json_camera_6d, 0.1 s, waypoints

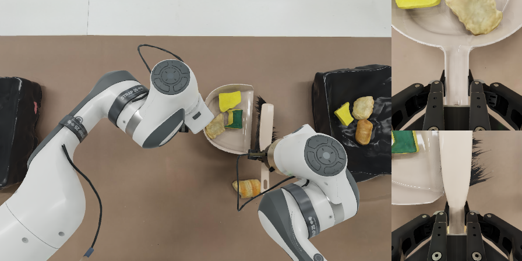R 205 80 759, -2 10 99, 99 12 1, 24. L -25 -51 785, 6 13 99, -7 99 -13, 30. Camera 856, 3 -12 -99
{"right": {"position": [0.205, 0.080, 0.759], "rotation": [0.119, -0.988, 0.103, 0.993, 0.121, 0.012], "gripper": 0.024}, "left": {"position": [-0.025, -0.051, 0.785], "rotation": [0.996, 0.066, -0.066, -0.074, 0.989, -0.128], "gripper": 0.030}}

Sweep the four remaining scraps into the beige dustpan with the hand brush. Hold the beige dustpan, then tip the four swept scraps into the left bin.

{"right": {"position": [0.214, 0.134, 0.748], "rotation": [0.074, -0.989, 0.130, 0.997, 0.077, 0.021], "gripper": 0.000}, "left": {"position": [-0.038, -0.020, 0.755], "rotation": [0.994, 0.082, -0.070, -0.091, 0.987, -0.130], "gripper": 0.000}}
